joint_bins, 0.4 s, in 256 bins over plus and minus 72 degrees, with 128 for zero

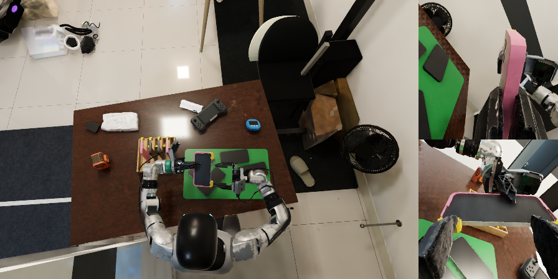R joints -40 -58 35 4 43 -35 55, 263 -52 219, 8 99 -6, 85 -4 52, 74. L joints -57 36 -7 30 -59 73 -68, 309 32 213, 3 -99 11, -53 8 85, 10. Camera 73 -29 1151, 35 1 -94, 0 -100 -1

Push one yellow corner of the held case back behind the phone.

126 138 131 140 123 123 130 246 128 128 128 128 128 128 128 0
